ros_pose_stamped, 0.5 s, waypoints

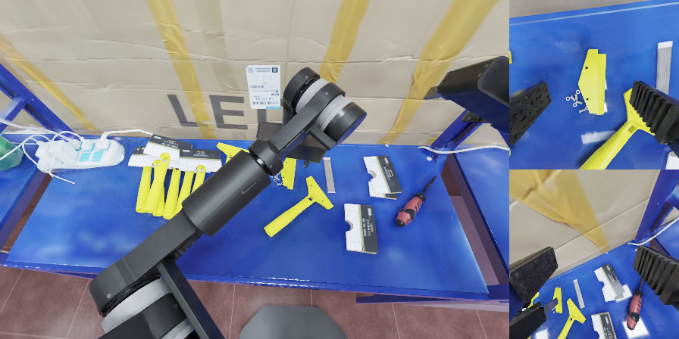R 588 -207 240, 69 -3 -73, -37 -88 -31, 79. L 578 78 59, 21 -4 -98, -16 -99 1, 80. Camera 252 139 559, 51 5 -86, 3 -100 -3
right_pose: {position: {x: 0.5875, y: -0.2075, z: 0.2399}, orientation: {x: -0.899, y: 0.233, z: -0.361, w: 0.076}}
right_gripper: {position: 0.0794}
left_pose: {position: {x: 0.5776, y: 0.0777, z: 0.0589}, orientation: {x: 0.991, y: -0.077, z: 0.105, w: 0.013}}
left_gripper: {position: 0.0800}

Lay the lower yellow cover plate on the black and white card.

right_pose: {position: {x: 0.5875, y: -0.2076, z: 0.2399}, orientation: {x: -0.899, y: 0.234, z: -0.361, w: 0.076}}
right_gripper: {position: 0.0798}
left_pose: {position: {x: 0.5794, y: 0.0772, z: 0.0417}, orientation: {x: 0.992, y: -0.075, z: 0.105, w: 0.010}}
left_gripper: {position: 0.0618}
